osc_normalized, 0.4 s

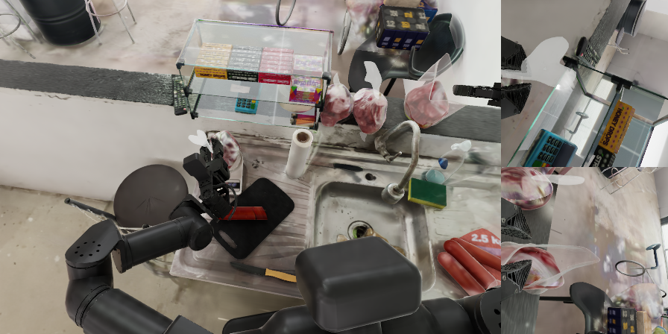R 553 -526 364, 78 12 -61, 0 -98 -20, 28. L 609 194 184, 97 1 -23, 10 -92 38, 9. Camera 36 147 977, 50 -7 -86, -15 -99 0

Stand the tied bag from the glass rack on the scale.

[0.000, 0.000, 0.000, 0.000, 0.000, 0.000, 0.41, 0.038, 0.000, -0.193, -0.004, -0.005, -0.001, 1.00]
